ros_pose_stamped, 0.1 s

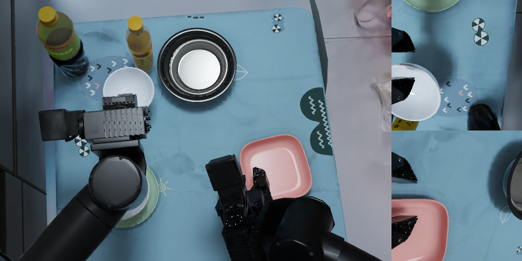R 355 -87 31, 58 -12 -80, 14 -96 24, 17. L 486 123 83, 34 0 -94, 94 0 34, 3. Camera 163 23 1158, 25 -2 -97, -9 -100 0
right_pose: {position: {x: 0.3549, y: -0.0866, z: 0.0311}, orientation: {x: 0.944, y: 0.106, z: 0.298, w: 0.096}}
right_gripper: {position: 0.0172}
left_pose: {position: {x: 0.4863, y: 0.1231, z: 0.0827}, orientation: {x: 0.697, y: 0.696, z: 0.120, w: 0.122}}
left_gripper: {position: 0.0030}

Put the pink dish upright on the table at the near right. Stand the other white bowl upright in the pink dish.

right_pose: {position: {x: 0.3507, y: -0.0852, z: 0.0430}, orientation: {x: 0.944, y: 0.106, z: 0.298, w: 0.096}}
right_gripper: {position: 0.0184}
left_pose: {position: {x: 0.4862, y: 0.1229, z: 0.0827}, orientation: {x: 0.697, y: 0.696, z: 0.120, w: 0.122}}
left_gripper: {position: 0.0000}
